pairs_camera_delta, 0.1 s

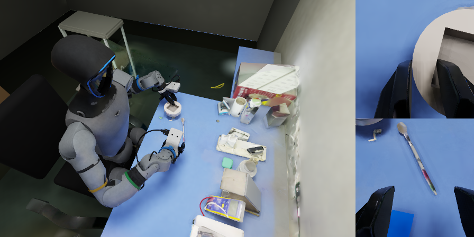R -2 98 756, 29 -29 91, 93 33 -19, 51. L -17 -86 926, 55 65 53, -37 76 -53, 20. Camera 782, 1 -57 -82

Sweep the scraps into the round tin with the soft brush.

R: position x=+9 y=-12 z=+6 rotation rx=+0.0 ry=-0.8 rz=-3.0 grip=-1 | L: position x=-7 y=-15 z=+13 rotation rx=+0.4 ry=-2.6 rz=-2.3 grip=-20
